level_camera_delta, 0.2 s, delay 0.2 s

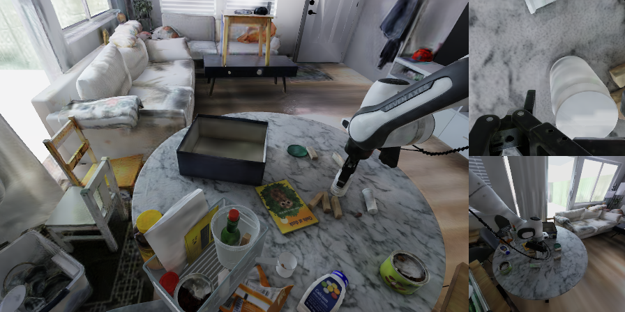R 396 526 548, 0 100 1, -59 0 -81, 81. Camera 591, 3 63 78, 100 -5 0

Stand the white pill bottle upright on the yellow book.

R501500499499500500456
